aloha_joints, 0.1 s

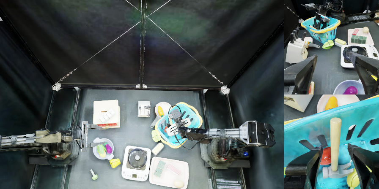R joints -11 -13 53 -55 37 94, 157 -189 84, 56 29 -78, 47 -88 0, 43. L joints 13 -57 76 37 -14 -28, 35 194 217, 7 -98 -16, -99 -5 -11, 59. Camera -217 8 1239, 44 -1 -90, 1 -100 2
[0.231, -0.995, 1.323, 0.654, -0.240, -0.487, 1.00, -0.198, -0.235, 0.921, -0.967, 0.643, 1.635, 0.73]

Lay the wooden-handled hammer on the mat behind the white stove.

[0.231, -0.994, 1.323, 0.654, -0.240, -0.487, 1.00, -0.197, -0.238, 0.918, -0.972, 0.646, 1.643, 0.70]
